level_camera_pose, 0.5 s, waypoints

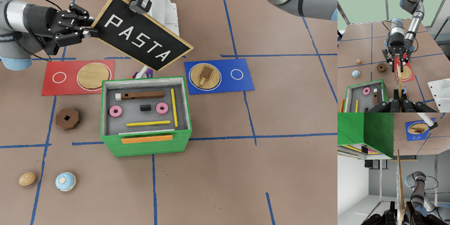R -171 442 442, 99 1 -13, 13 0 99, 28. L -73 366 429, -57 82 7, 13 0 99, 6. Camera 810, 4 91 41, 100 -4 0
R457611360599501487513500599028 L482591357443582507513500599006

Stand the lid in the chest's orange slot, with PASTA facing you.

R437611361595521478527479594066 L483583355447584506489486598000
